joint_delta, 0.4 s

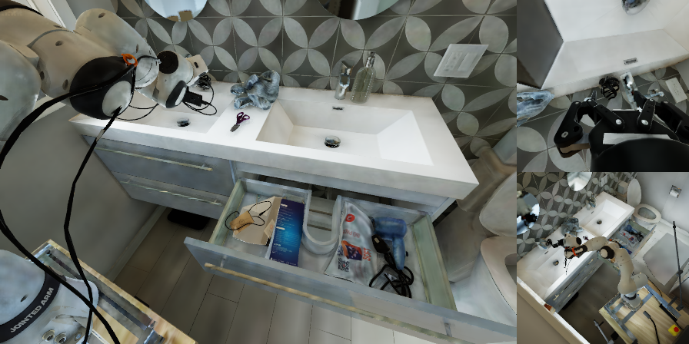R joints -16 57 38 -88 -2 191 -13, 856 219 68, 74 41 -53, -29 91 30, 86. Camera 122 -491 451, 61 35 -71, 45 -89 -5

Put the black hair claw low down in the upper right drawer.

R508666589700464430478499
